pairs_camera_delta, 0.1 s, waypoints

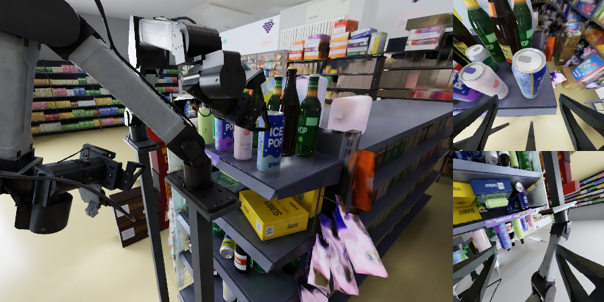R -261 30 528, 26 -11 96, -92 -34 21, 94. L 64 -72 507, 68 35 65, 56 32 -76, 96. Camera 482, 0 -94 -34

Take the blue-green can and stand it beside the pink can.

R: position x=+0 y=-1 z=+0 rotation rx=-0.1 ry=-0.3 rz=+0.3 grip=+1 | L: position x=-4 y=-9 z=-11 rotation rx=-0.1 ry=+0.8 rz=-1.8
